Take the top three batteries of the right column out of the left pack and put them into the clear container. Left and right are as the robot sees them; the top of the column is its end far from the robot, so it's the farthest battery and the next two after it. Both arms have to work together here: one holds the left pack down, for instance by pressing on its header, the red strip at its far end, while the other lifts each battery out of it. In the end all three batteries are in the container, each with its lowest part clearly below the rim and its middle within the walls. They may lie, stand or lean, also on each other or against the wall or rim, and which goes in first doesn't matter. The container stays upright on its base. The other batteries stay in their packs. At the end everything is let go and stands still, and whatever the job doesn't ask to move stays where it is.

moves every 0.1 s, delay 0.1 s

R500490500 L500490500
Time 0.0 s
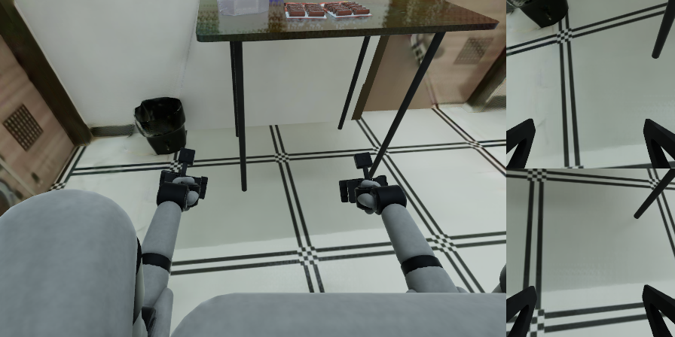C546 R585657383512567573598482501089e574603266 L445653386488565575597522497089e455603267

R500478502 L498477501
R499463503 L499463502
R500456502500500501500 L498458500499500500500
R501446502499500501500 L498448500498499499500
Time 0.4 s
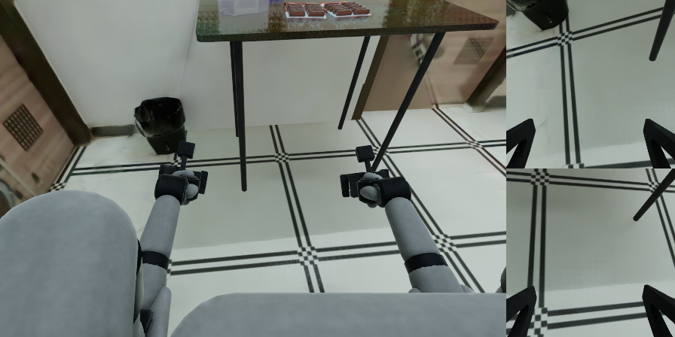C546 R583646382510569572599483502089e576602266 L447644385488566574598521496089e453602268

R503441502498501501500 L496441501497499498500
R502433505498501502500 L497433503498499498500
R500432506498500502500 L497434503497499498500
R500433505498500502500 L499436502496499497500
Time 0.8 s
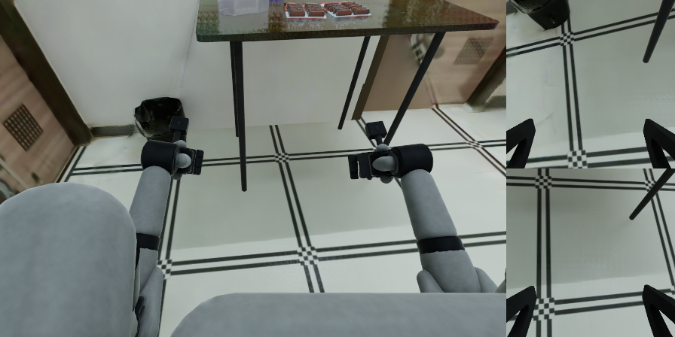C546 R584625381510574567599485501089e579599271 L447622384489572569598518497089e450598273

R499433504497500503500 L499435502496499497500
R499433505497500503500 L500433502497499497500
R497431506498500503500 L501434502497500496500
R499442505499501502460 L499445502498499498460
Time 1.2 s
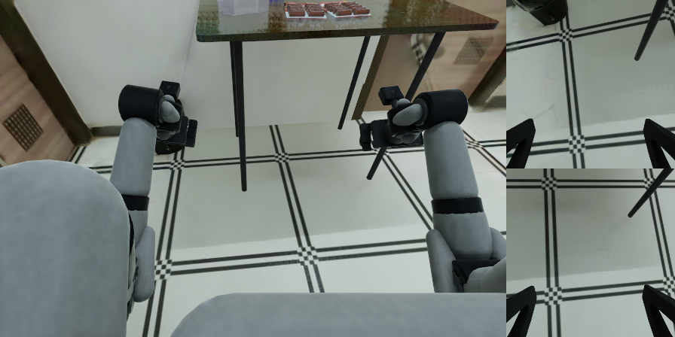C546 R582601382506578562599490502089e582590281 L449599384495576565599511495089e447588282

R505453502498501501460 L491455500497498500460
R506458503501499501460 L490458499498498500460
R502472501498502500460 L495473499498498500463
R500471502499501501462 L495473498497497500479
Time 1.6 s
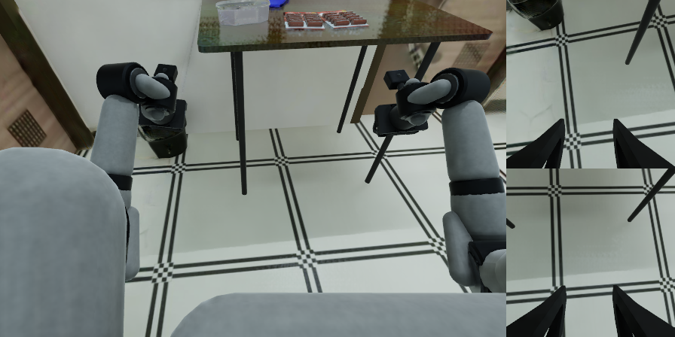C546 R580599380504579561599491504023e583587282 L444596380495578562600509497025e442585281

R499477501498502501478 L497480499498498501493
R499471501 L497474499498499500500
R499467503500499502500 L498470498497499499500
R498473501498501501500 L498475499
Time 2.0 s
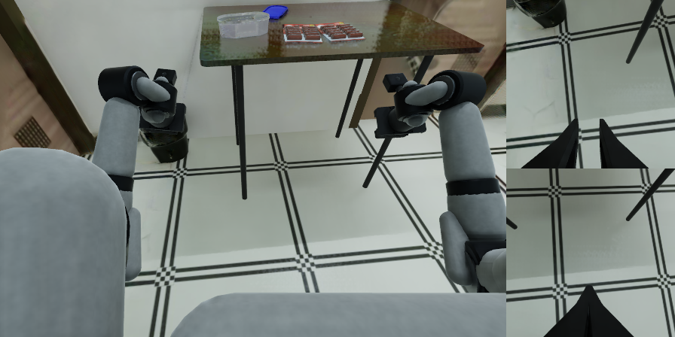C546 R582602380505580559600492502000e583588282 L446600382496580560600508496017e443586283

R499472500497502501500 L498473499497498500500
R499466502500499502500 L497468500499500499500
R499472501498501501500 L498474499498498500500
R502472502499501500500 L499472499497498500500
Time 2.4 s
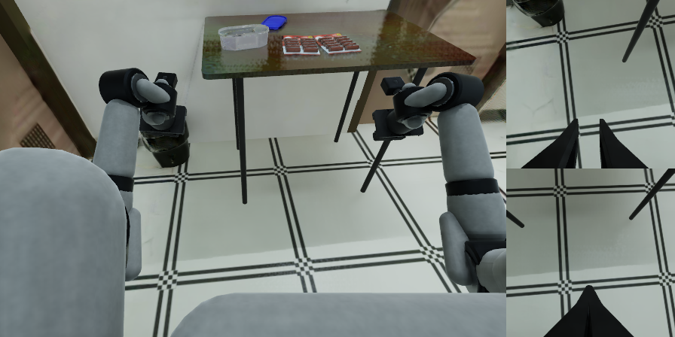C546 R585602380503582557600495503000e587586283 L450600382497581559600506497017e447584284

R501477501498502500500 L498480499
R499471501498502501500 L497474499497499500500
R499467503500499502500 L499468499497499499500
R499472502499501501500 L499475499
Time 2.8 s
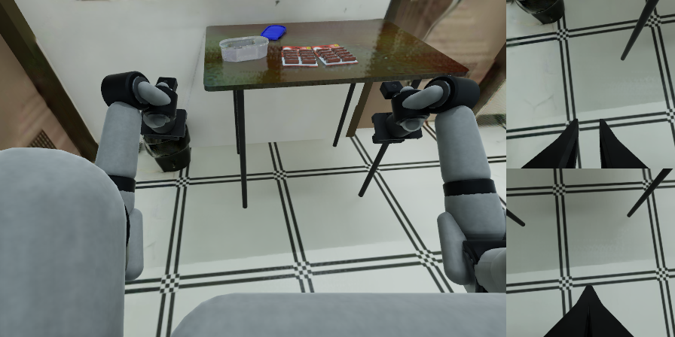C545 R583602383503583555600495501000e583583287 L448601387499583556600504496017e445582289

R500470501498502501500 L498471499498498500500
R499467503500499502500 L498468500499500500500
R499472501498501500500 L498474499498499500500
R501471502499501500500 L498473499497498500500
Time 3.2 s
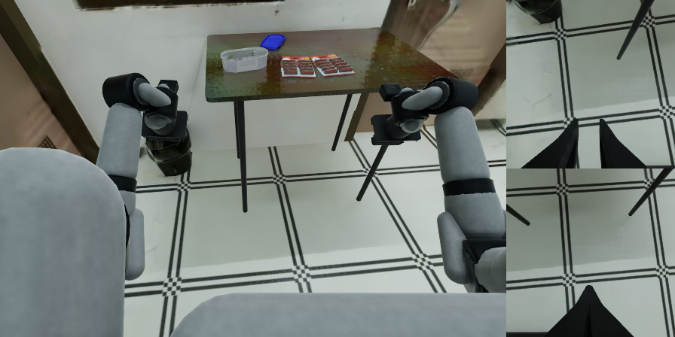C546 R586608380502585553600496502000e586587284 L450606382499584555600503498017e448586285

R498477502498502501500 L498480499
R499472502 L498474499497499500500
R499466503500500502500 L499468499497499499500
R500472502499501501500 L498474500
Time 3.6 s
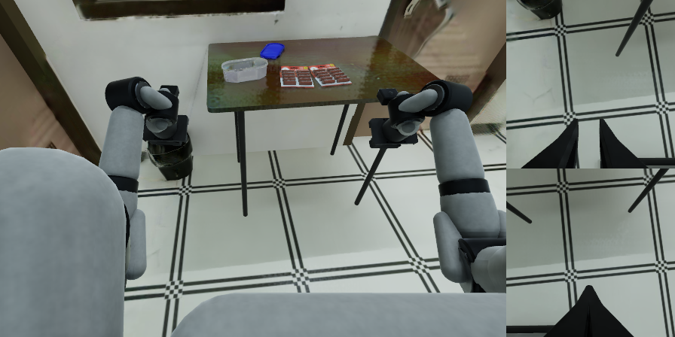C546 R582608380500586551600498502000e583584285 L448607382500586551600501498017e446583285

R501470501498501500500 L498470500
R501466502500500501500 L497468499498499500500
R499472502499501501500 L498474500
R501469502 L497473499498499501500
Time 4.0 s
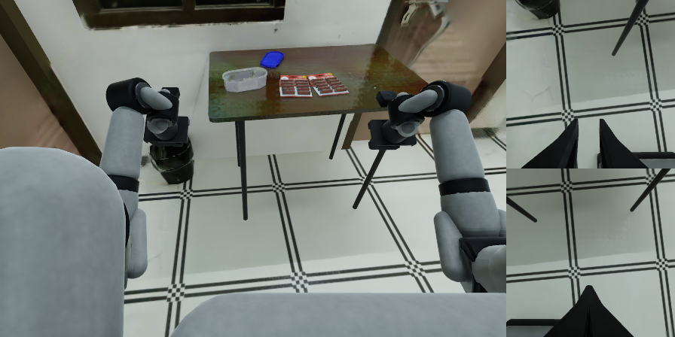C546 R582611380500587549600500501000e583585284 L448609382502587550600499498017e446584286

R500466503500500501500 L498468499498499501500
R499472502500501500500 L497474500
R501469502 L498473499
R500466501499501500500 L498469499499499500500
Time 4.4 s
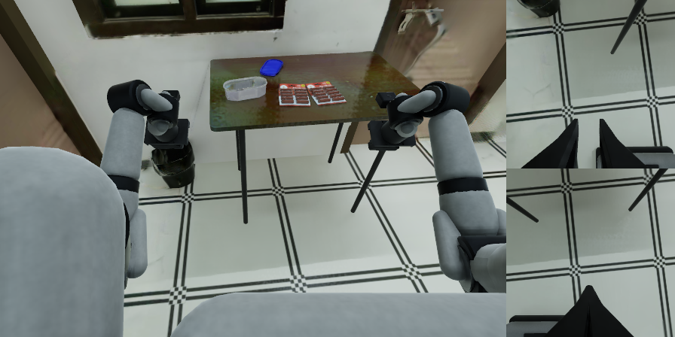C546 R582612381501588548600499501000e582585286 L447612381501587548600499499017e446584286

R499462503501499501500 L499462500
R500472501499501500500 L497473500
R500470501 L497472499
R500478502 L497479500
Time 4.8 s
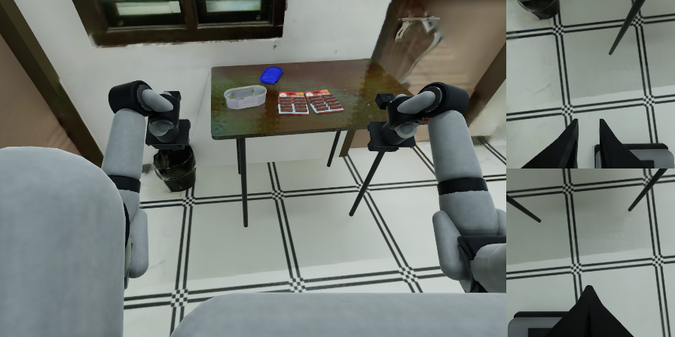C546 R583615380500588547600500500000e583587286 L449613382502588548600498499017e447587286

R500485502 L497487500
R500492502 L497495500
R500495502 L497498500
R500496503 L497499500
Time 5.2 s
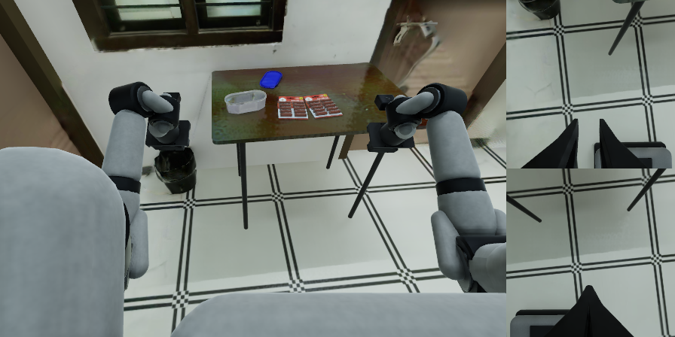C545 R584612384499588547600500501000e585583290 L451610385502588548600498499017e449583290

R500496503 L498498501
R500496502 L498498501
R500496502 L498498501
R500496503 L498498501
R500496503 L498498501
R500496502 L499498500
R500496502 L499498500
R499495503 L500497500
R500496503 L500497500 B505499500
R500496503 L499497500 B510499500
R500496502 L498498500 B514498501
R500496502 L498498500 B518497501
R500496503 L499497500 B519497500
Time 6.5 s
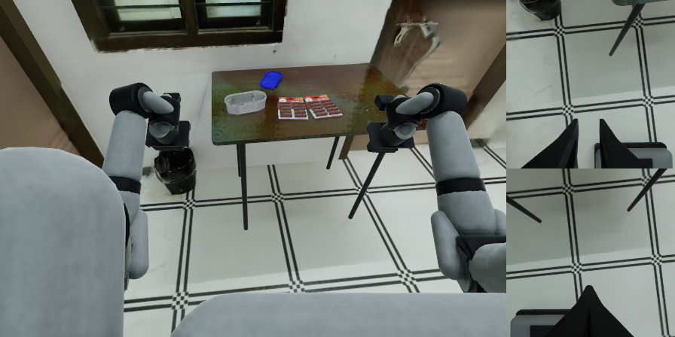C546 R582618380500589546600500500000e582590286 L448617382502588548600499499017e446589286

R500495503 L499497500 B519497500
R500495503 L499498500 B519497500
R500496502 L499497500 B519497501
R500496502 L499497500 B519497501
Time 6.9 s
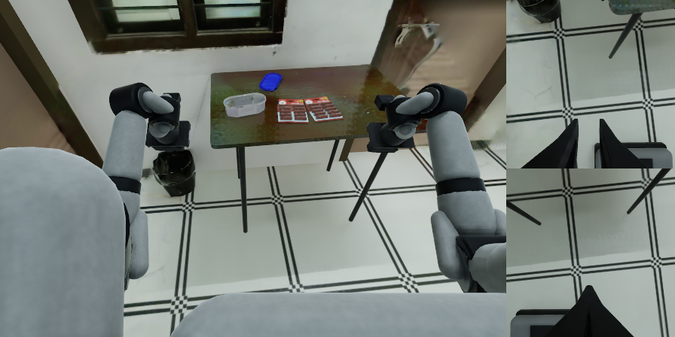C545 R584615383500589546600500500000e585586289 L451613384502588548600499499017e449586288

R500496502 L499497500 B519497500
R500496503 L499498500 B519497500
R500496503 L499498500 B519497501
R500497502 L499498500 B519497501
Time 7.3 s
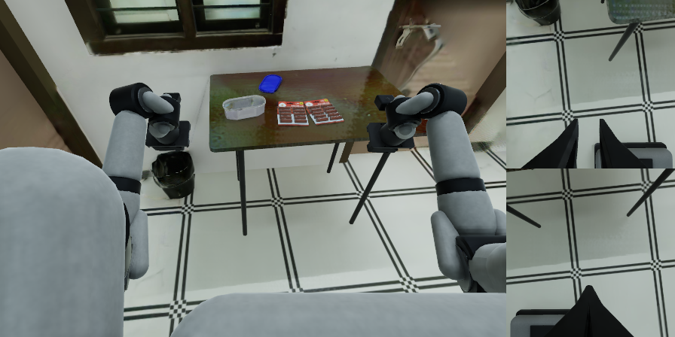C546 R586619380499589546600500501000e587590286 L453618381501588548600499500017e452590285

R500497501 L500498500 B520497501
R500497502 L499498500 B520497501
R500497501 L499498500 B520497501
R500497501 B519497501
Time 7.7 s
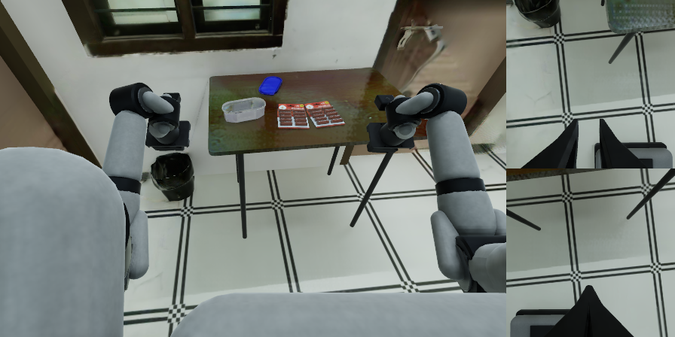C547 R582618379499589546600500502000e584589285 L448617379501588548600499501017e448589283

R500498501 B519497501
R500498501 B519497501
R500497501 B519497500
R500497502 B519497500
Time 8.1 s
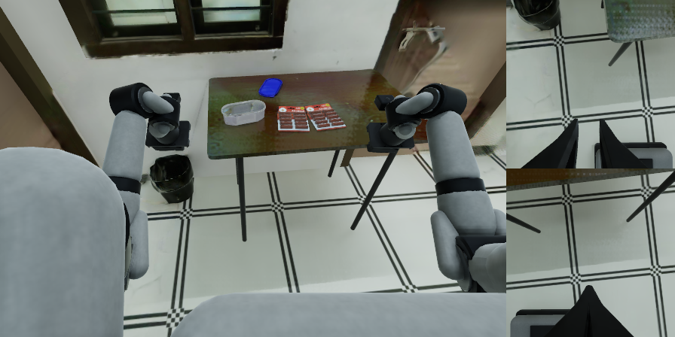C546 R580614384499589546600500501000e580586290 L446613385501588548600499500017e445585289

R500497502 B519496501
R500497501 B519496501
R500497501 B519497501
R500497501 B519497501
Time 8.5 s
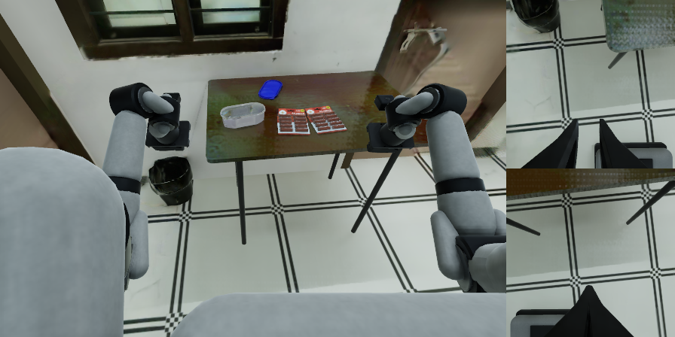C546 R583615382500589546600500500000e583587288 L449614384502588548600499499017e447586288

R500498501 B519497501
R500497501 B519497501
R500498501 B519497500
R500498501 B519497500
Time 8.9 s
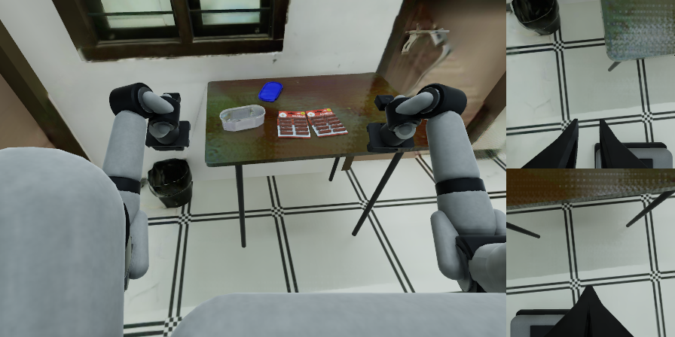C546 R584616381500589546600500500000e584587287 L450615382502588548600499499017e448587287

R500497501 B520497501
R500497501 B520497501
R500498501 B520497501
R500498501 B519497501
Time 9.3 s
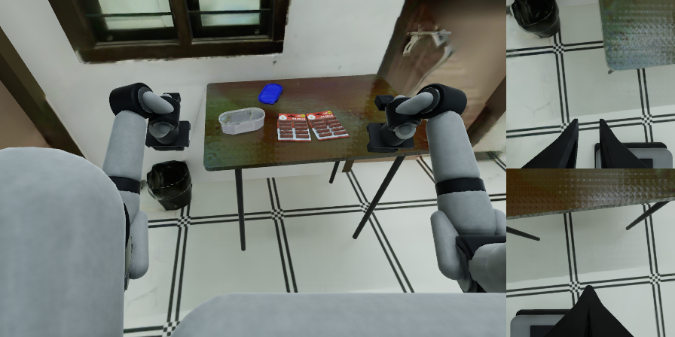C546 R584617383500589546600500500000e584588288 L450616384501588548600499499017e449588288

R500497501 B519497501
R500497501 B519497501
R500497501 B519497501
R500498501 B519497501
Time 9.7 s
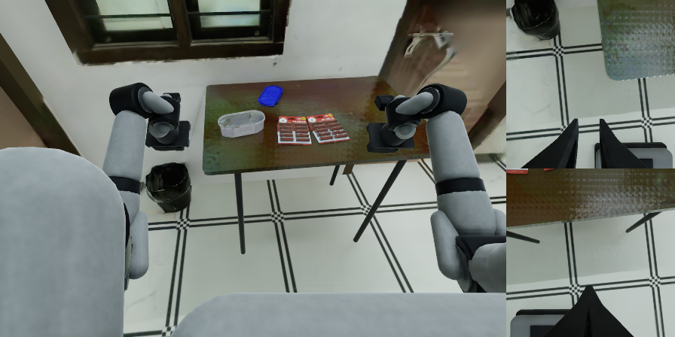C546 R582615387500589546600500499000e581587292 L448614390502588548600499498017e445586294

R500498501 B519496501
R500497501 B519496500
R500497501 B519496500
R500498501 B519497501
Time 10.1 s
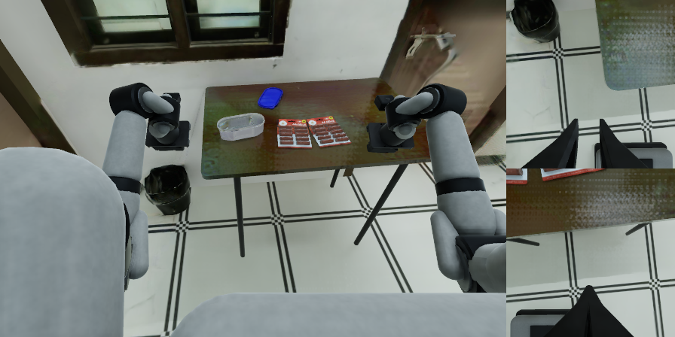C546 R585617387499589546600500501000e586588293 L451615388501588548600499500017e450587292

R500498501 B519497501
R500498501 B519497501
R500498501 B519497501
R500498501 B520497501
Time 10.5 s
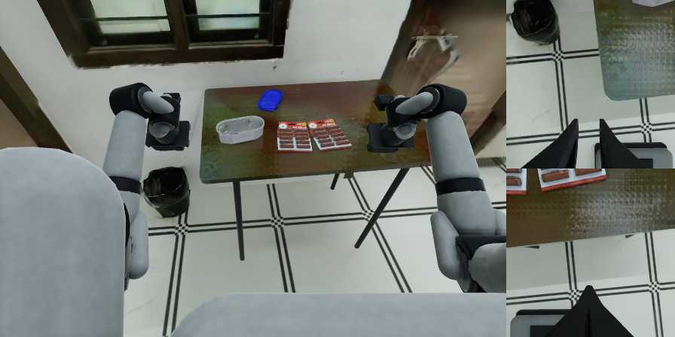C547 R584620379499589546600500501000e585591285 L450619379501588548600499500017e450591284

R500498501 B520497500
R500498500 B520497500
B519497501
B519497501
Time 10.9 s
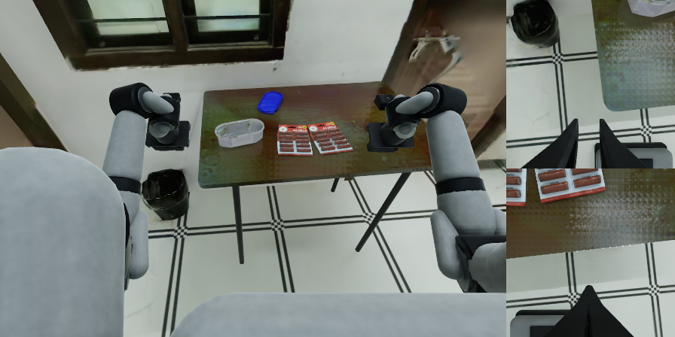C546 R583615383500588547600500500000e583586288 L449614384502588548600499499017e448586289

B519497501
B519497501
B519497501
B519497501
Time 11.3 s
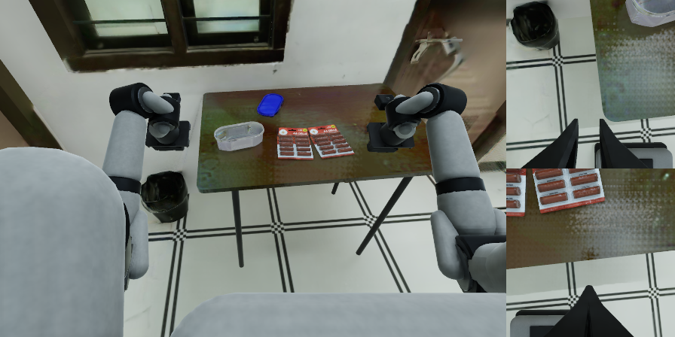C546 R586617383500588547600500499000e585589288 L452616385502588548600499498017e450588289

B519497500
B519497500
B519497501
B519497501
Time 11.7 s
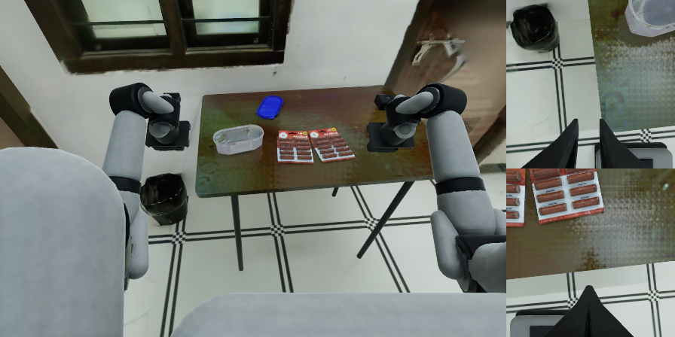C546 R583616385500588547600500500000e584587291 L449615386501588548600499499017e448587290

B519497501
B519497501
B519497501
B519496501
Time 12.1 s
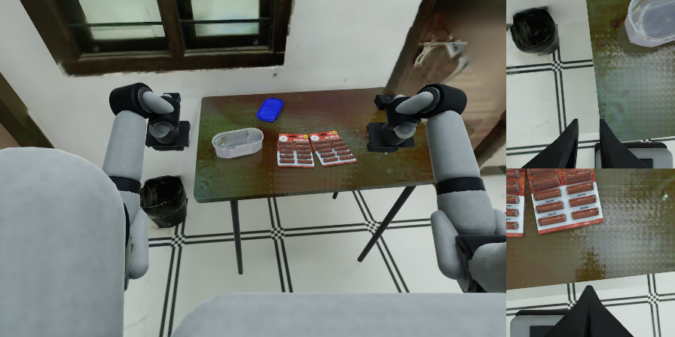C546 R583615384500588547600500501000e584586289 L449614384501588548600499500017e448586288

B520496501
B520496501
B520497500
B519497500
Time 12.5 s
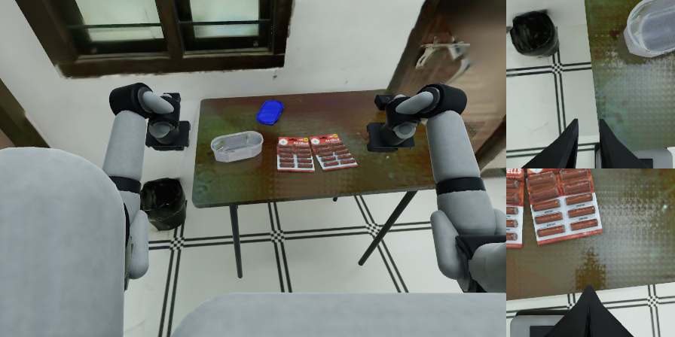C546 R582617379500588547600500501000e583588285 L448616380501588548600499500017e447588284

B519497501
B519497501
B519497501
B519497501
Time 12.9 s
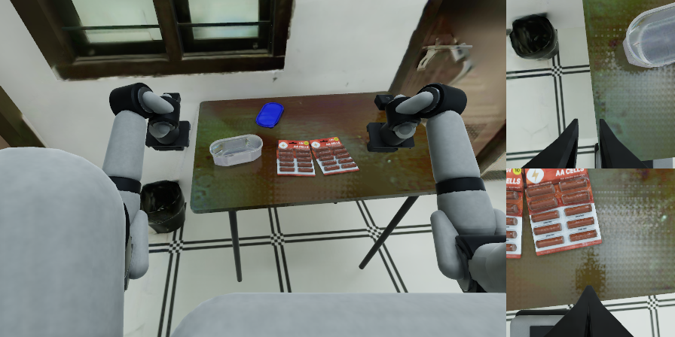C546 R583615384500588547600500500000e582587289 L449614385502588548600499499017e447586289

B519497501
B519497501
B519497501
B519497500
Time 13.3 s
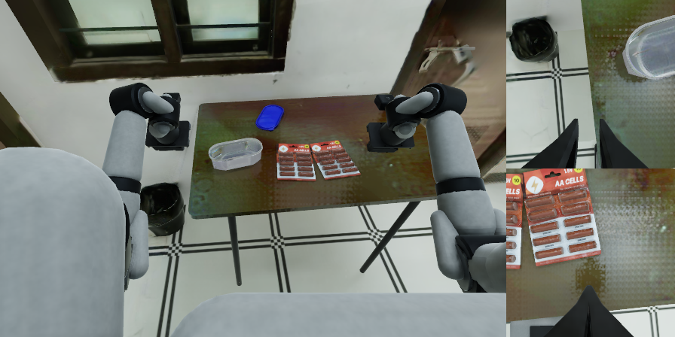C546 R583615384499588547600500501000e584587289 L449614383501588548600499500017e449586288

B519497500
B519497501
B519497501
B519497501
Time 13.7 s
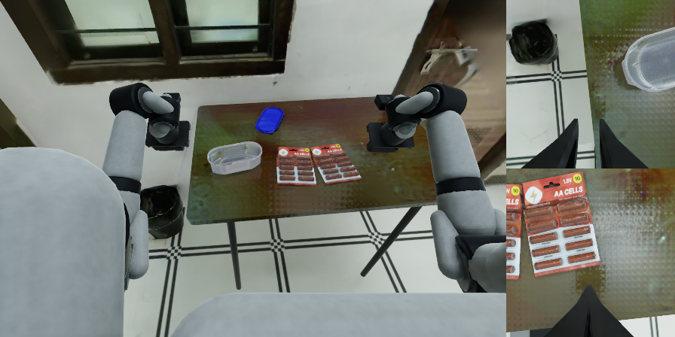C546 R582613383500588547600500500000e582585289 L448612385502588548600499499017e446584289

B519497501
B520497501
B520497501
B520497501
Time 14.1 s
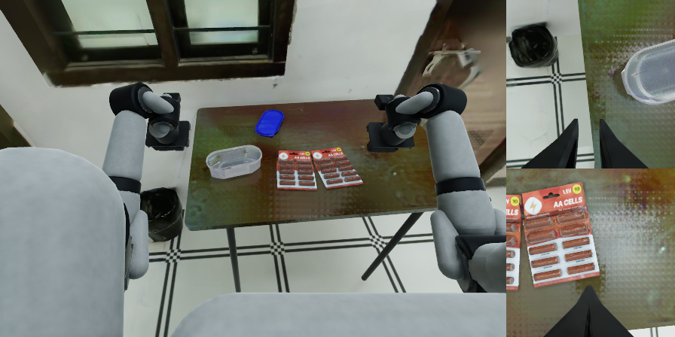C546 R582618378500588547600500499000e581590284 L448617381502588548600499498017e446589285

B519497500
B519496500
B519496501
B519496501
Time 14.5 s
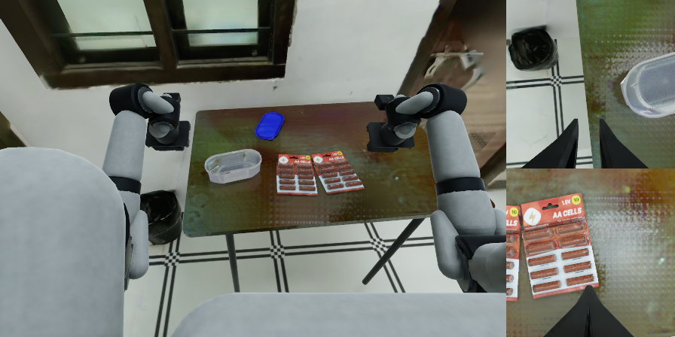C546 R583615384500588547600500500000e582586290 L449614386502588548600499499017e447586290

B519497501
B519497501
B519497501
B519497501
